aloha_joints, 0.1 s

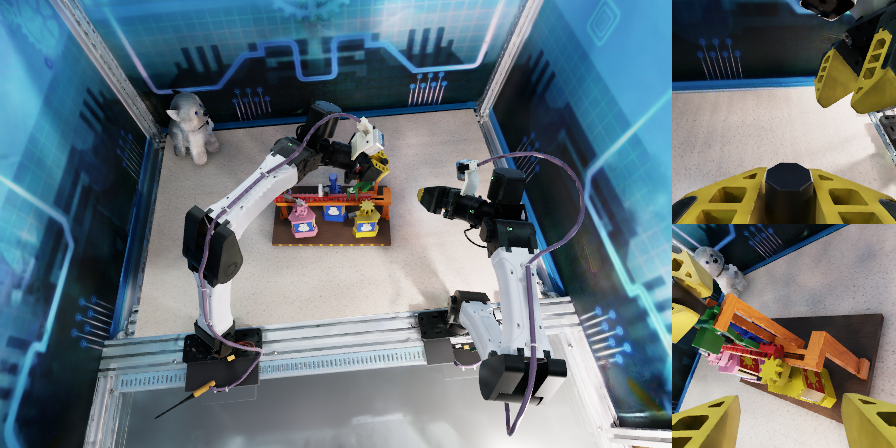R joints -11 45 46 -38 -46 16, 249 -231 260, 68 60 -42, 26 -73 -63, 49. L joints -40 113 106 -27 50 25, 314 -134 295, -10 -93 -36, -99 10 3, 17. Camera -185 9 982, 46 -2 -89, -9 -100 -2
[-0.704, 1.971, 1.852, -0.472, 0.881, 0.443, 0.18, -0.196, 0.794, 0.811, -0.671, -0.799, 0.277, 0.53]

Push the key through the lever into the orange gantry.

[-0.700, 1.962, 1.848, -0.462, 0.884, 0.441, 0.16, -0.196, 0.794, 0.811, -0.671, -0.799, 0.277, 0.53]
